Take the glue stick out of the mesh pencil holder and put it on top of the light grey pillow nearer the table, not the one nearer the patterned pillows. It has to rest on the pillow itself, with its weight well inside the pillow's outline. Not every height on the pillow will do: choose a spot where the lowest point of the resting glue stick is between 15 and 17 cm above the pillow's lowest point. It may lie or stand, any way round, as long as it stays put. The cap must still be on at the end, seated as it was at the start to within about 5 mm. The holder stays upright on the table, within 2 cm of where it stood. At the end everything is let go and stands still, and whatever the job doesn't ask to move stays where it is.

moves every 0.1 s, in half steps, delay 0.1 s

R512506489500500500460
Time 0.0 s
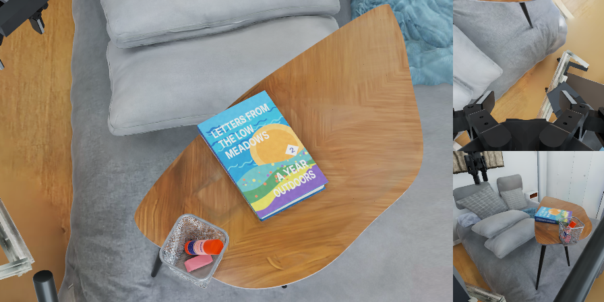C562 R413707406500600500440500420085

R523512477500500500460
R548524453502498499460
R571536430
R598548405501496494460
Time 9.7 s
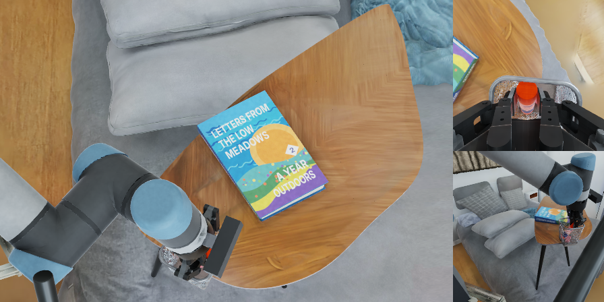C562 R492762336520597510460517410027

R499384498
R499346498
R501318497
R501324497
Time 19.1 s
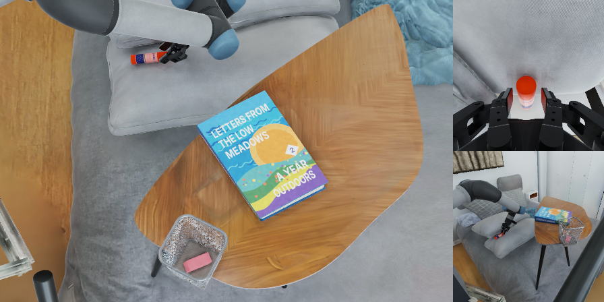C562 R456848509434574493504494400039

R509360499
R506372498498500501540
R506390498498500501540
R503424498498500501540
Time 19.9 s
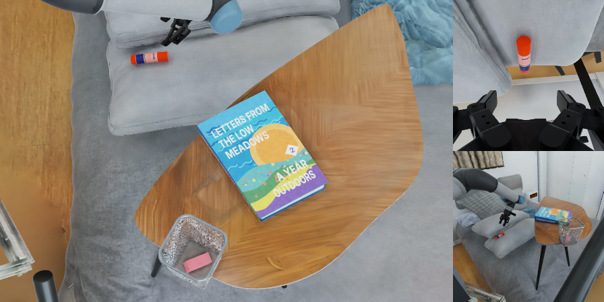C562 R457825509434574492504493400079

R501500497500500500506
hold
hold
hold
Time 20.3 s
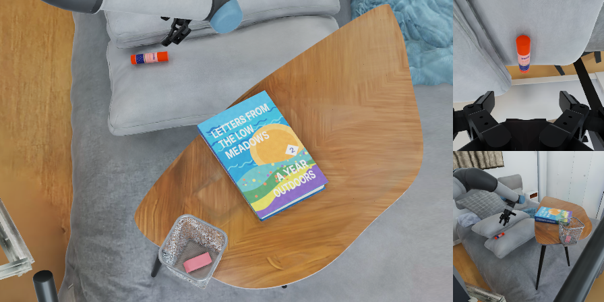C562 R457825509434574492504493400085

hold
hold
hold
hold
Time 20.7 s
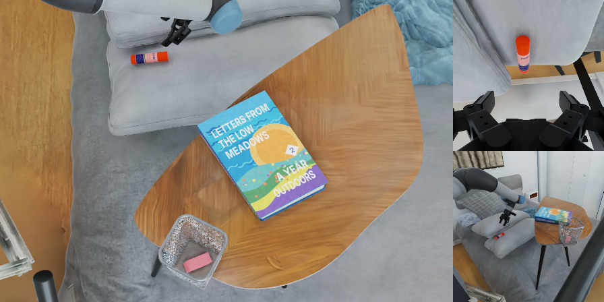C562 R457825509434574492504493400085

hold
hold
hold
hold
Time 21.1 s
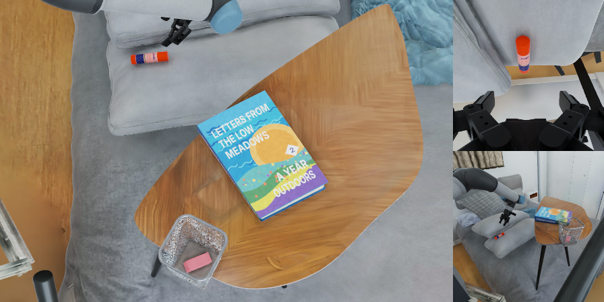C562 R457825509434574492504493400085

hold
hold
hold
hold
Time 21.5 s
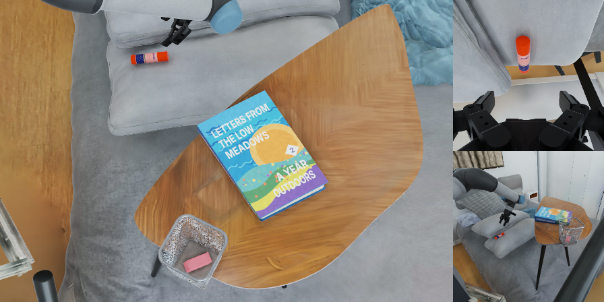C562 R457825509434574492504493400085

done
